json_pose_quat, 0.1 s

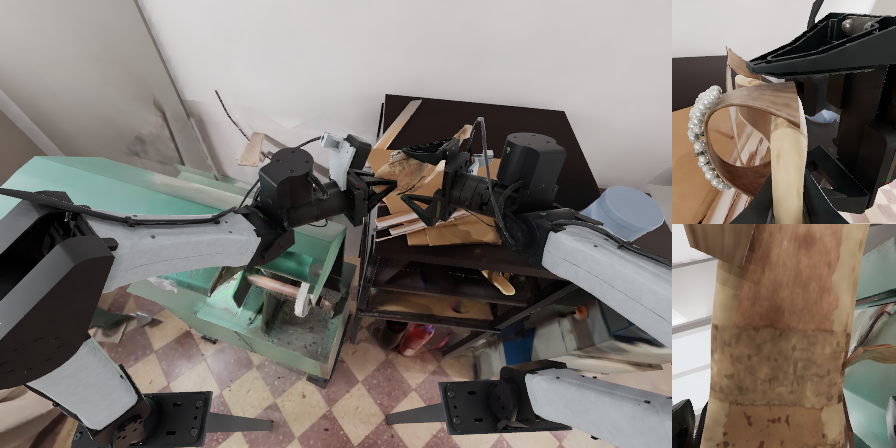R 350 -156 526, 62 73 -29, -31 -11 -94, 94. L 326 -112 532, 36 -93 -8, -87 -37 34, 9. Camera -22 -4 934, 55 -3 -83, -4 -100 2
{"right": {"position": [0.350, -0.156, 0.526], "rotation": [0.576, -0.727, 0.340, -0.158], "gripper": 0.094}, "left": {"position": [0.326, -0.112, 0.532], "rotation": [0.474, 0.668, -0.305, 0.487], "gripper": 0.009}}

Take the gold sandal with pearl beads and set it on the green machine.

{"right": {"position": [0.342, -0.163, 0.528], "rotation": [0.577, -0.727, 0.339, -0.156], "gripper": 0.095}, "left": {"position": [0.324, -0.110, 0.527], "rotation": [0.462, 0.664, -0.321, 0.493], "gripper": 0.000}}
